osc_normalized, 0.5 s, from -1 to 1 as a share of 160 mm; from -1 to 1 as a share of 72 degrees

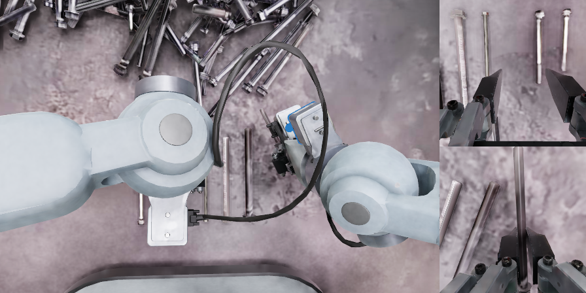R 286 -166 77, 13 5 -99, 45 -89 2, 9. L 211 32 117, -28 1 -96, 0 100 1, 44. Camera 304 5 702, -3 -9 -100, -1 -100 9

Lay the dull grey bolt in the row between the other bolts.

[-0.415, 0.784, 0.001, -0.003, 0.002, -0.268, 1.00, 0.082, 0.876, 0.041, -0.005, -0.004, 0.002, 0.02]
